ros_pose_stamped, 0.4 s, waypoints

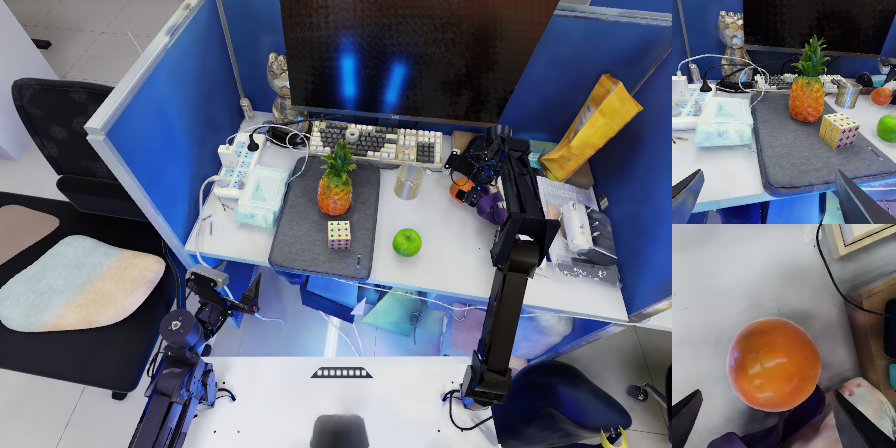R 545 -380 85, 34 2 -94, 82 -50 28, 87. L 232 224 164, 92 -39 -7, -38 -92 10, 88. Camera -116 19 902, 54 -1 -84, 0 -100 1
right_pose: {position: {x: 0.5452, y: -0.3803, z: 0.0854}, orientation: {x: 0.853, y: 0.493, z: 0.152, w: 0.078}}
right_gripper: {position: 0.0868}
left_pose: {position: {x: 0.2317, y: 0.2243, z: 0.1644}, orientation: {x: 0.725, y: -0.108, z: 0.659, w: 0.169}}
left_gripper: {position: 0.0878}

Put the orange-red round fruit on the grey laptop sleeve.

right_pose: {position: {x: 0.5671, y: -0.3802, z: 0.0325}, orientation: {x: 0.854, y: 0.489, z: 0.158, w: 0.083}}
right_gripper: {position: 0.0875}
left_pose: {position: {x: 0.2317, y: 0.2243, z: 0.1645}, orientation: {x: 0.724, y: -0.108, z: 0.659, w: 0.169}}
